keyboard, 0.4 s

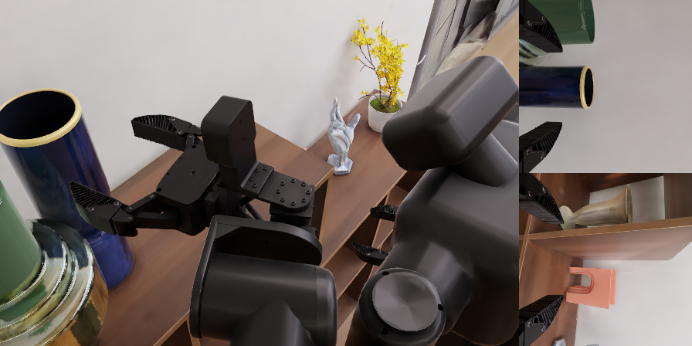R 229 906 669, -84 26 48, 50 0 87, 105. L -188 389 394, -91 0 42, 42 0 91, 105. Camera 1077, 0 73 68, 100 0 0

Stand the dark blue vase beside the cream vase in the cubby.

R> d1 w1 x1
